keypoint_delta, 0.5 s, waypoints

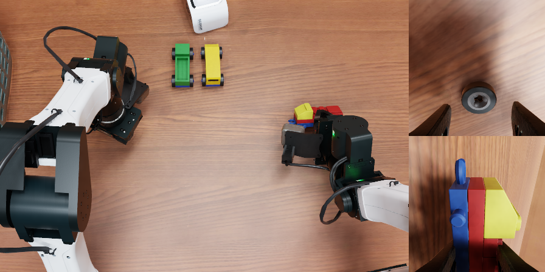R 259 867 342, -4 60 80, -5 -80 60, 29. L -163 887 321, 0 100 -2, 90 0 -44, 44. Camera 916, 2 94 33, 100 -2 0

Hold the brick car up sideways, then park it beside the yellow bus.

R500516497499477516503524481 L500500500504500498496501502
